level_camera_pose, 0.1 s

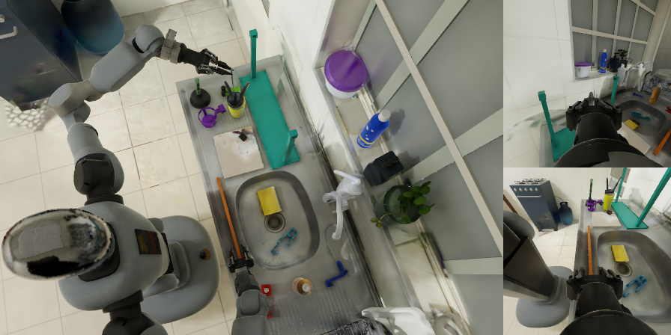R -62 1394 95, -19 72 67, 96 0 28, 37. L -80 1117 698, 94 26 -23, -23 -1 -97, 16. Camera 1444, 0 96 29, 100 0 0
R485848274481572567596500528037 L480779425594526477477499403016

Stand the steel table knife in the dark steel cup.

R485848274481572567596500528036 L480783425594526477477499403000
